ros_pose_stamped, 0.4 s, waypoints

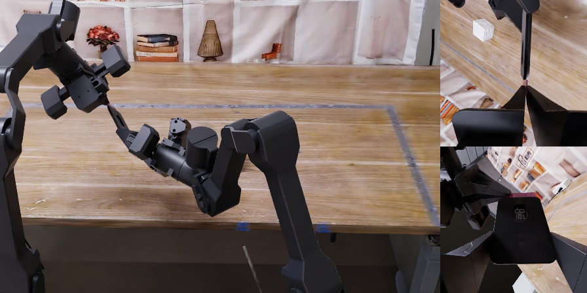R 361 111 170, 49 85 17, 62 -20 -76, 60. L 413 161 229, 44 -36 -82, -25 83 -50, 0. Camera -656 -101 855, 82 2 -57, 2 -100 0
right_pose: {position: {x: 0.3610, y: 0.1115, z: 0.1699}, orientation: {x: -0.641, y: -0.054, z: -0.435, w: 0.630}}
right_gripper: {position: 0.0604}
left_pose: {position: {x: 0.4132, y: 0.1614, z: 0.2290}, orientation: {x: -0.180, y: 0.938, z: -0.228, w: 0.191}}
left_gripper: {position: 0.0001}

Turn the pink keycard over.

right_pose: {position: {x: 0.3611, y: 0.1118, z: 0.1711}, orientation: {x: -0.640, y: -0.053, z: -0.434, w: 0.632}}
right_gripper: {position: 0.0402}
left_pose: {position: {x: 0.4121, y: 0.1597, z: 0.2284}, orientation: {x: -0.182, y: 0.937, z: -0.230, w: 0.189}}
left_gripper: {position: 0.0151}
